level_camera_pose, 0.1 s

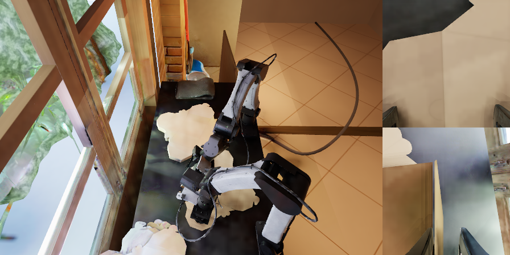R -6 854 578, -67 71 -18, -74 -63 25, 22. L 40 921 426, -10 99 5, 35 -1 94, 76. Camera 936, 0 72 69, 100 0 0
R498713395433571482426437525022 L510730357490599505535499594076

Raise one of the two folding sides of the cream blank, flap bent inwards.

R507705393434573484425438524026 L516734354500600501535499594076
